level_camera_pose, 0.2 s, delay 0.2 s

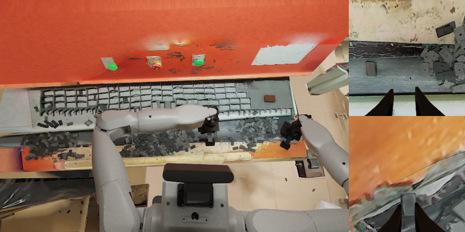R 599 1274 398, 0 100 0, -85 0 53, 15. L 161 1200 404, -1 100 -1, -100 -1 -6, 25. Camera 1351, 0 93 38, 100 0 0
R650818350500600500415500553015 L540800351499600499400499494025

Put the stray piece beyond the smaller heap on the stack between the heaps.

R648811349500600499415500552012 L508795352500600500404500473026
